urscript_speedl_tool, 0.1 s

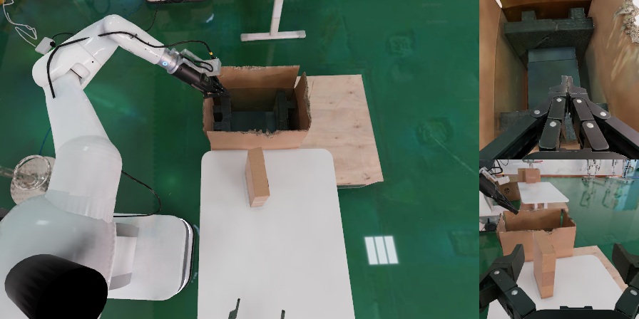R 48 656 -122, 23 9 97, 97 -5 -23, 95. L -46 869 539, 69 72 -5, -6 -1 -100, 0. Camera 1122, 0 95 31, 100 0 0

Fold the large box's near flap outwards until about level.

speedl(in_tool([0.000, 0.000, 0.000, 0.00, 0.00, 0.00]), a=5) # right
rq_move(0) # right
speedl(in_tool([-0.198, -0.079, 0.033, 0.13, -0.19, -0.19]), a=5) # left
rq_move(255) # left
